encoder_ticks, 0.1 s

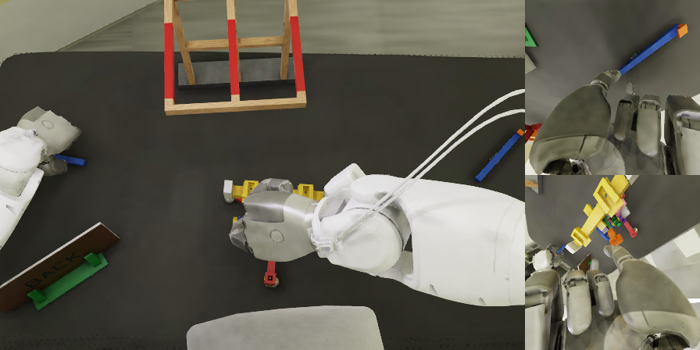R joints 141 -26 -46 119 -114 -14 6, 356 40 259, 44 19 -88, -2 -97 -22, 23, tips -48 -75 196, -45 -103 196, -28 -73 100, -8 -77 94, 10 -85 84. L joints 74 -60 -1 66 -123 12 11, 530 430 50, 4 25 -97, 99 -11 2, 21, tips -48 78 193, -46 106 190, -28 77 99, -7 79 94, 11 85 83. Camera 170 35 1015, 32 1 -95, 2 -100 0
3648,1755,1523,3406,750,1887,2120,23,-48,-75,196,-45,-103,196,-28,-73,100,-8,-77,94,10,-85,84,2893,1362,2034,2804,643,2179,2170,21,-48,78,193,-46,106,190,-28,77,99,-7,79,94,11,85,83

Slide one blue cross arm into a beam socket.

3648,1755,1523,3406,750,1887,2120,25,-48,-76,196,-44,-103,195,-28,-73,99,-8,-77,94,10,-85,84,2912,1369,2023,2780,610,2156,2240,24,-47,78,192,-46,105,190,-28,77,99,-7,79,94,11,85,83
